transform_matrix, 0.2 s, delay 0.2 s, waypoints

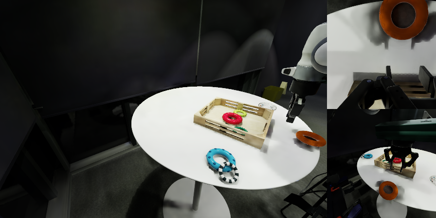R 431 -141 77, -3 1 -100, -34 94 2, 47. Camera 279 552 403, 77 -42 -48, -49 -87 -4
matrix: -0.939 -0.342 -0.030 0.431 -0.343 0.939 0.010 -0.141 0.025 0.020 -0.999 0.077; gripper: 0.047

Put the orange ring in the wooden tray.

matrix: -0.940 -0.341 0.001 0.390 -0.341 0.940 0.000 -0.174 -0.001 0.000 -1.000 0.076
